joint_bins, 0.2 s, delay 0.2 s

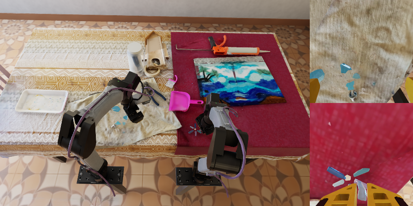R joints -10 82 45 -48 -1 54, 228 -268 49, 7 -1 -100, -89 -45 -6, 7. L joints -24 93 72 -61 5 34, 286 87 123, 10 -14 -99, -85 -52 -1, 93. Camera -148 -16 955, 50 0 -87, 1 -100 1

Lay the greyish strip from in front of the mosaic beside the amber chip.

128 130 129 129 128 128 0 128 127 128 128 128 129 254
